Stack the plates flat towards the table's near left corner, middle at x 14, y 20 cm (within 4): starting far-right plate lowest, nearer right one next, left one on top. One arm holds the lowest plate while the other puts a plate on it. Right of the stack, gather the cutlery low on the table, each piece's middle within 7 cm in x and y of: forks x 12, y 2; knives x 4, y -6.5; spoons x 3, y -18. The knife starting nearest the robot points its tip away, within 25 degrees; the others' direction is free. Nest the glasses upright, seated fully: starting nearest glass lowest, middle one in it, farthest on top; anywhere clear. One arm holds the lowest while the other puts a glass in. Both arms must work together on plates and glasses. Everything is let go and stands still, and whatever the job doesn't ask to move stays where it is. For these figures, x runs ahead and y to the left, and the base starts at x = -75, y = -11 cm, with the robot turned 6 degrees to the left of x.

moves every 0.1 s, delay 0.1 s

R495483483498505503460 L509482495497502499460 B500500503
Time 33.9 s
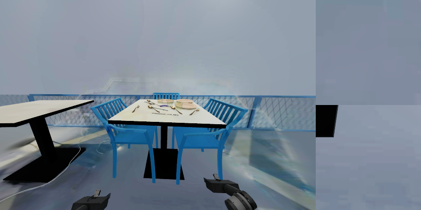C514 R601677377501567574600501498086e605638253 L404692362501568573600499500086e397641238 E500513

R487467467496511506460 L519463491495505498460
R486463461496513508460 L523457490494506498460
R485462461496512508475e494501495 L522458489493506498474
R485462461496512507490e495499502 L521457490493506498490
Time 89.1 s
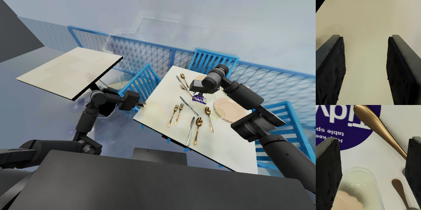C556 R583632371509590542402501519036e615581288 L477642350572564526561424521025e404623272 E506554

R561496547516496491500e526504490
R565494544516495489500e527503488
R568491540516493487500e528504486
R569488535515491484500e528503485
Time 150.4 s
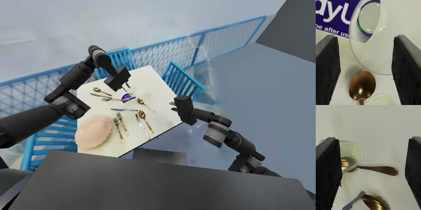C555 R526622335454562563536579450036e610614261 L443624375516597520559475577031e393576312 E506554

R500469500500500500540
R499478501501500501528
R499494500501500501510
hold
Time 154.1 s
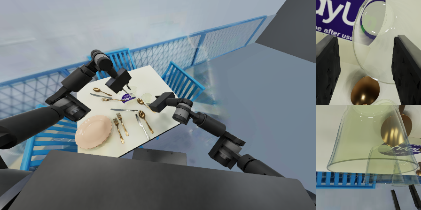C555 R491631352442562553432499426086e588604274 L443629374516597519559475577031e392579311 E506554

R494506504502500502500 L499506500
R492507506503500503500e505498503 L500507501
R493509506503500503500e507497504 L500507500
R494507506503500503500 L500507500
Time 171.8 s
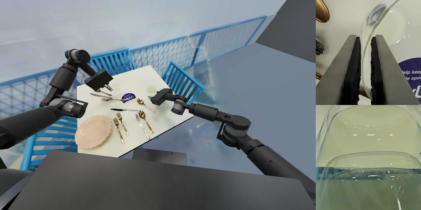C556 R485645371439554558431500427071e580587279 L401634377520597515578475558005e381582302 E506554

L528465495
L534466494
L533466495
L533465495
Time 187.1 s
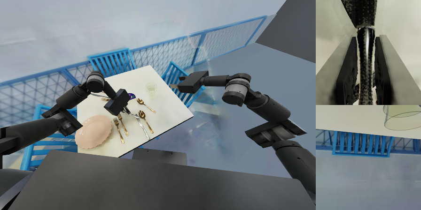C556 R526597355438553558431500427086e623584274 L445645323522597489547499588010e377595295 E506554

L521512450499537500491e517505504
L515508460499530499491e513504502
L508504475499518499491e508502501
L503501490500506500491e503501500
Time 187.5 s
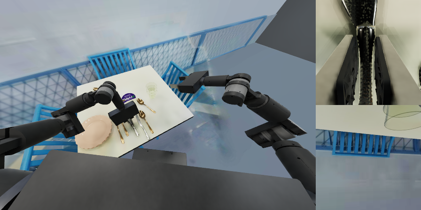C556 R526597355438553558431500427086e623584274 L453650304514597479583500556010e382596296 E506554

hold
hold
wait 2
L500502500e500501499
L500507500e499502498
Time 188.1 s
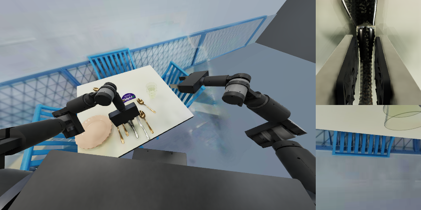C556 R526597355438553558431500427086e623584274 L453650302514597478585500553010e383597296 E506554

L500507500e499502498
L500503500e500501499
hold
hold
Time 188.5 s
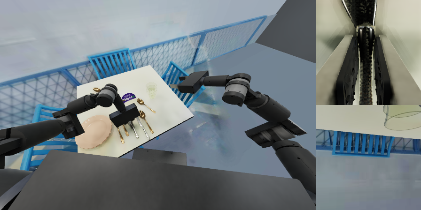C556 R526597355438553558431500427086e623584274 L453652302514597478585500553010e383598296 E506554

hold
hold
L500500500500500500516
L500500500500500500516
L500500500500500500507
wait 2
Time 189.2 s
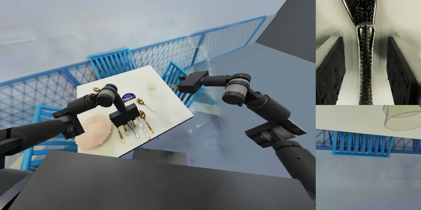C556 R526597355438553558431500427086e623584274 L453652302514597478585500553025e383597296 E506554

hold
L500485500
L500470500
L500479501
L500494501e505504499
Le505507497
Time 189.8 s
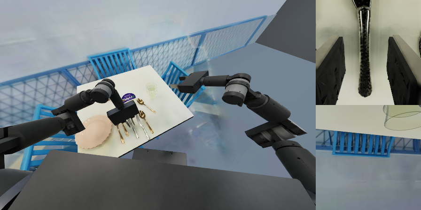C556 R526597355438553558431500427086e623584274 L453644302514597478585500553025e384595298 E506554

hold
hold
hold
L506501508502498500500e505500501
L522503530508491500500e517499505
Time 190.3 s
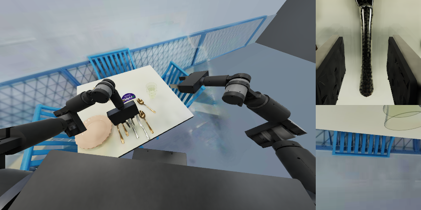C556 R526597355438553558431500427086e623584274 L454645302514597478585500553025e386596297 E506554

L539503555515484499500e530497508
L548499571519480498500e539494510
L548493573521481498500e541492509
L540488561519485498500e536491506
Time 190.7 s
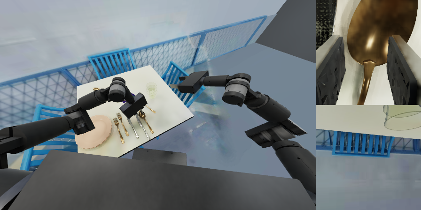C556 R526597355438553558431500427086e623584274 L469646326517598504569485571025e397595300 E506554

L526489538513491498500e523494503
L511494515506497499500e510497501
L502498503
hold
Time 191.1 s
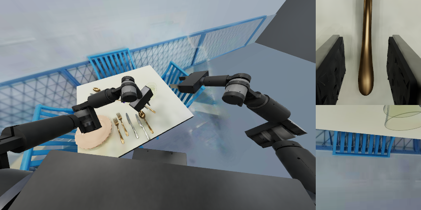C555 R531595362438553558432500427086e629582282 L483641345518596521560473575025e411591307 E506554

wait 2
L502509502e503502498
L506526506499499500500e505508495
L506530507e506509494
L503515503e503504497
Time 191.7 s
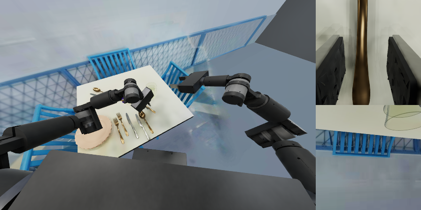C555 R531595362438553558432500427086e629582282 L485647348518596521559473576025e412592306 E506554

L501503500
hold
hold
hold
L500499500500499500475
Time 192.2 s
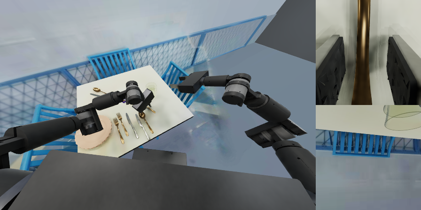C555 R531595362438553558432500427086e629582282 L485649348517596521559473576025e412593306 E506554

L500500500500499500475
L500500500500500500492
L500500500500500500492
L500499500500500500492
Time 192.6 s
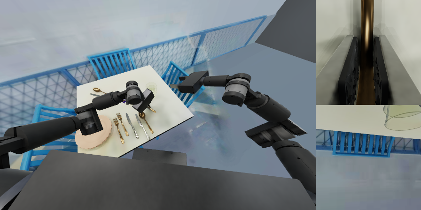C555 R531595362438553558432500427086e629582282 L485649348517596521559473576008e412593306 E506554

L500484500
L500470500
L500479501e508499500
L500494500e506505496
hold
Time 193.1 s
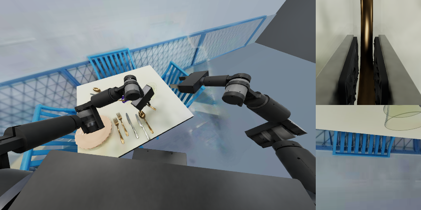C555 R531595362438553558432500427086e629582282 L485641348518596521559472576008e414592306 E506554

hold
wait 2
L514506485500506501492e511508494
L543516452500520501492e533524478
L564516427500530500492e548533465
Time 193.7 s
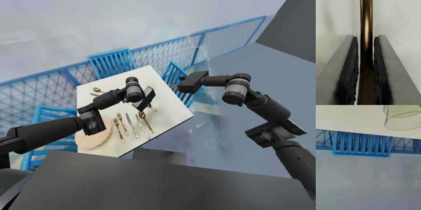C556 R526597355438553558431500427086e623584274 L485646337518596520566473570008e413597298 E506554

L553507438500524499492e541524468
L524501471500509499492e518510485
L504500494
hold
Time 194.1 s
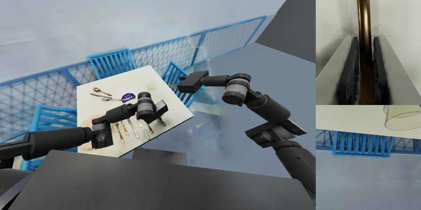C555 R531595362438553558432500427086e629582282 L507647323523596514581473551008e431603294 E506554

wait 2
L500501500e499500500
L500506500e498502499
L500507500e498503498
L500504500e499501499
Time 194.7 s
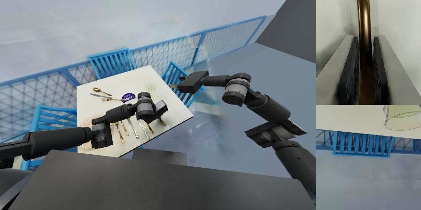C555 R531595362438553558432500427086e629582282 L506648324523596515581473552008e431603294 E506554

hold
hold
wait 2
L500500500500501500517
L501500500499501500517
